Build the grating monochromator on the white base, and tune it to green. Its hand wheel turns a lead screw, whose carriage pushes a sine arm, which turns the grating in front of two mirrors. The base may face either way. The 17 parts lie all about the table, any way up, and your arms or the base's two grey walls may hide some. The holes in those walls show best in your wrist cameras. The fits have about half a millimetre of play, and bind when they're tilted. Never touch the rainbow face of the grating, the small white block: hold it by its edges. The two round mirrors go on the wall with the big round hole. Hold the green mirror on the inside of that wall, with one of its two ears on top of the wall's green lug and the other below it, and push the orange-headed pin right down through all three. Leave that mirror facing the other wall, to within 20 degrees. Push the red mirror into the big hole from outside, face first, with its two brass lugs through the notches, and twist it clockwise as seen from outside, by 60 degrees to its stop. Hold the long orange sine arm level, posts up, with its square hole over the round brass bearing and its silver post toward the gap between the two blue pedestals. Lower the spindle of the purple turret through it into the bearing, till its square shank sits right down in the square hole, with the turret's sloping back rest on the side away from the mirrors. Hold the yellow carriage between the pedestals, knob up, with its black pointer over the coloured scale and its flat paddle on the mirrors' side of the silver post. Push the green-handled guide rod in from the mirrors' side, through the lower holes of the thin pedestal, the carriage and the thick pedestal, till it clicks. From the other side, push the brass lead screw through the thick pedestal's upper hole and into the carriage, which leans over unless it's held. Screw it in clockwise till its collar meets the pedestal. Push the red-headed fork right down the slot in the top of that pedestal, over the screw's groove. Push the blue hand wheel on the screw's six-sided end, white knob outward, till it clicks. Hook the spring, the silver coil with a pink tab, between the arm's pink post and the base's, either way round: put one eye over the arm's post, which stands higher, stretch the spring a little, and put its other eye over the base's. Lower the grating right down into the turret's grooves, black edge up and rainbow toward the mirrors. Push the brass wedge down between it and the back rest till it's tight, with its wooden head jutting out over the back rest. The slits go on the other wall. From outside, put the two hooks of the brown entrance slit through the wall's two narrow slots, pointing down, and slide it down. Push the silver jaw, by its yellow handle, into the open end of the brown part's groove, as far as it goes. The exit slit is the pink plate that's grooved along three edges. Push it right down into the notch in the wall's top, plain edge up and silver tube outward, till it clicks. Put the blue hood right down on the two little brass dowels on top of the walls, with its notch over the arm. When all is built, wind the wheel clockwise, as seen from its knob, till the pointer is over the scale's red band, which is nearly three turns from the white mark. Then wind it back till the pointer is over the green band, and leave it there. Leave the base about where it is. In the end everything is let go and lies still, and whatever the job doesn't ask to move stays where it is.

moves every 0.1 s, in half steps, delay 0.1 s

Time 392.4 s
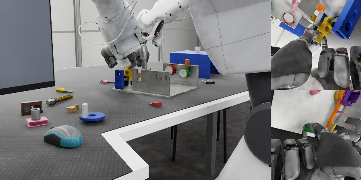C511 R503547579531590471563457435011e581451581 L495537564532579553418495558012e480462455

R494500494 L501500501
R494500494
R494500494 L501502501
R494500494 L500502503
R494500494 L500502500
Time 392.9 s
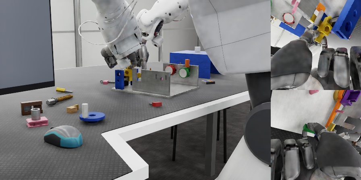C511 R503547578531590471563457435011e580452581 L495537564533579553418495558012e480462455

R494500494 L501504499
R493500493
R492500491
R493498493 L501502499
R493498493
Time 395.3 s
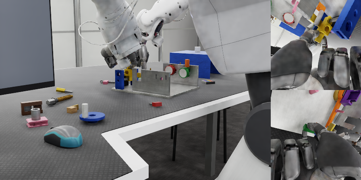C511 R503547578531591471563458435011e580452581 L495537564533578553418495558012e480462455

R503498503
R503500506
R503500506
R504500504
R503500503
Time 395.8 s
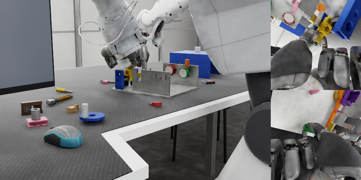C511 R503547578530591470564458436011e581451581 L495537564533578553419495558012e480462455

hold
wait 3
R499500501 L501500499
R496500499500498500492 L501500499501502501491
R494502497 L501500499
R496502499
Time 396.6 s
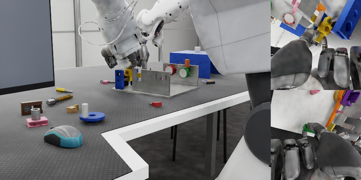C511 R503547579531590470564457436011e581451581 L495537564533578553419494558012e480462455

hold
R497500497
R497500497
hold
R496500499
R496500499
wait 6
R497500497 L501500499
R496500496 L503500497
R496500496 L503498500
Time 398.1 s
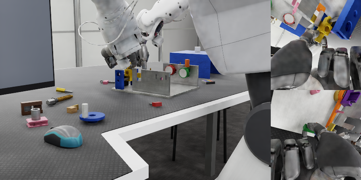C511 R503547579531590471564457436011e581452581 L495537564532578553419494558012e480462455

R496500496
R496500496 L501498501
R494500494
R494500494 L501500501
R494500494 L500500503
R493500493 L501500501
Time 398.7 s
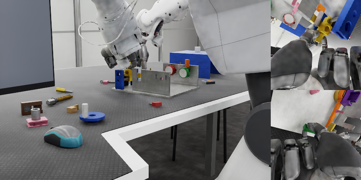C511 R503547578531590471564457436011e580452581 L495537564532578553419494558012e480462455

R493500493 L503502500
R493500493
R492500491
R492500491 L503500500
R492500491 L501500499
R492500491
R493500493
R493500493
R493500493
R493500493
R493500493
R493500493
R493500493
R493500493
R493500493
R493500493
R493500493
R493500493
R494500494
R497500497
hold
R497500500
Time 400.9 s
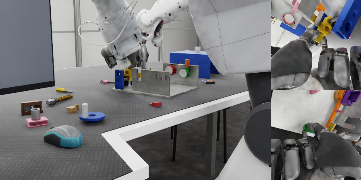C511 R503547578531590471564457436011e580452581 L495537564532578553419494558012e480462455

R500500503
hold
R503500503
R503500506
R504500507
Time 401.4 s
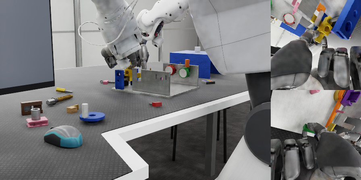C511 R503547578530591470564458436011e581452581 L495537564533578553419494558012e480462455

R504500504
hold
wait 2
R500500500 L500500500
R497500497499502501492 L499498501
R497500494
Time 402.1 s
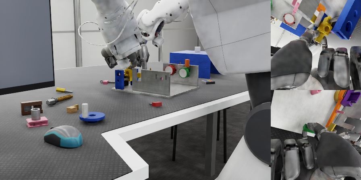C511 R503547579530591470564458436011e581452581 L495537564533578553419494558012e480462455

R497500497
hold
R497500497
R497500497
R497500497
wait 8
R497500497 L501498501
R496500496 L503498500
R497500494
R496500493 L500498500
